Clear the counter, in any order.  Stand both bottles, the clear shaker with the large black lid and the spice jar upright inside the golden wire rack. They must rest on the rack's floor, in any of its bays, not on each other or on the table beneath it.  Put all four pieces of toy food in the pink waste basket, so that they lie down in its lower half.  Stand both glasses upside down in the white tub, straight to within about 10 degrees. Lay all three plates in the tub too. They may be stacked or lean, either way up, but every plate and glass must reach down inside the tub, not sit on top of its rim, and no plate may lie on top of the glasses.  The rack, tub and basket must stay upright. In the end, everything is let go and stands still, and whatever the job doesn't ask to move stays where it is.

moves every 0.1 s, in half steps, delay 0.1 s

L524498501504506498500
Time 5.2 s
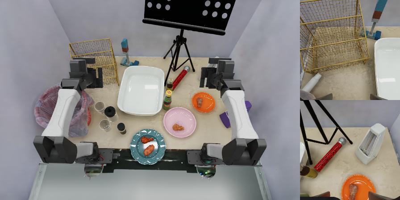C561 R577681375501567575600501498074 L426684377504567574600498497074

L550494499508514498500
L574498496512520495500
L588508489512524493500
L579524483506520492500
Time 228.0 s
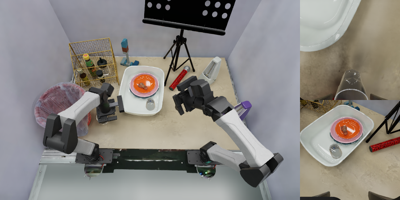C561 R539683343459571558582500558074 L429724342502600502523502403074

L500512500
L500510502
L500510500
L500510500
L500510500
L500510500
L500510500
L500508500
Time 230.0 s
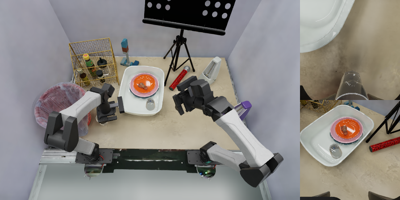C561 R539683343459571558582500558074 L429723341500600498523498403058

L539420524514498493490
L547424515517494481490
L554424505516490469490
L550432503516492469490
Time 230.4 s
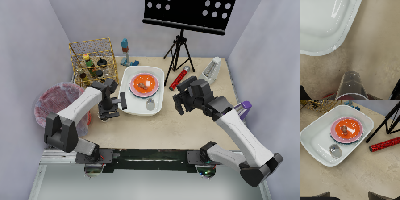C561 R539683343459571558582500558074 L435714342503600500522499402058

R492498498498500508500 L558436503516492461490
R486498497497498518500 L564442496513492455490
R476496495494496532500 L572440494515492447490
R466492496492494543500 L576436496517492443490
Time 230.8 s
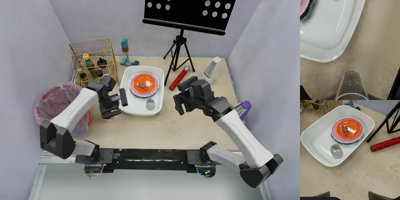C561 R539683343457569558582504557074 L442707341520598505525500403058

R457490490491490549500 L580436497517492441490
R453490487487488551500 L578440494513492441490
R451490483487488553500 L578446490509492443490
R451488483485486555500 L573452484505494444490
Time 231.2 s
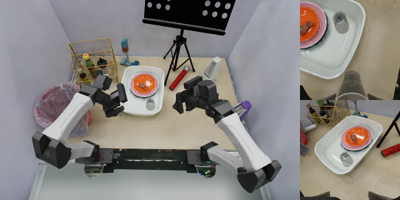C561 R534682344441558555578524558074 L454700343547587517528503404058

R455486479483486555500 L573456480503494444490
R459484478483486555500 L573454478503496444490
R461482476483484555500 L571452478501496444490
R462482474481484553500 L569452476499498446490
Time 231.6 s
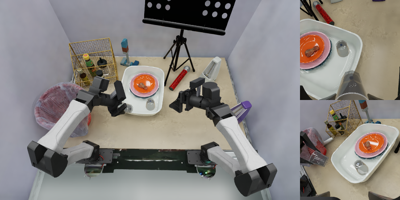C561 R530681344426544552568544559074 L464695344566571524531503405058

R466482474479484553500 L565454476495498446490
R470482472477484551500 L563454474495500446490
R476482471475484552500 L559452475493500446490
R478480471473482550500 L557452473491500448490
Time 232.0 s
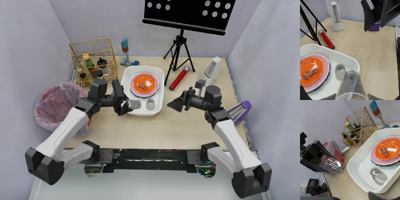C561 R525679343414522546549562561074 L476688345583548529532501405058

R482482469469482546500 L553454473491500448490
R486486471466482542500 L549456475489502449490
R489490475464484538500 L543460476487502451490
R491492478462486536500 L537464478485502455490
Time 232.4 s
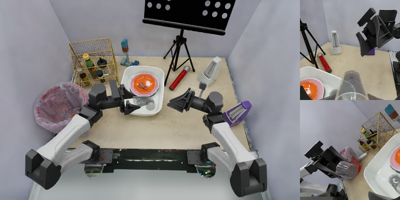C561 R522674340408498538524574563074 L487678345594515530531498405058

R493498484465490524500 L523478479482502471490
R493498490467490522500 L519480485483500475490
R492494494477492521500 L520478491489500475490
R492494494479492517500 L518480495491500476490
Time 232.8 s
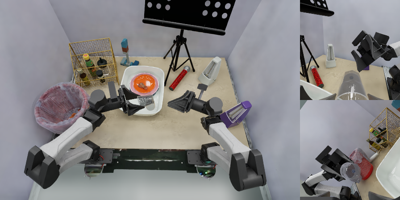C561 R522672338407487534509582557074 L492673343596497527527492404058

R486500499479494511500 L512494499487498485490
R482498501486496507500 L506496502489496489490
R478496505492498506500 L506494502491496488490
R478494509496500506500 L504490502495496490490
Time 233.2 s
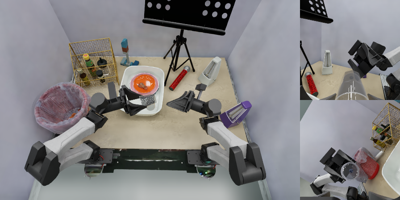C561 R520672338406485532503586550074 L495671342596489526525488404058

R479492513496502506500 L504494504493496490490
R479490513496502504500 L504492504495496490490
R483488513 L502496504496496494490
R489486513 L500498504494496496490
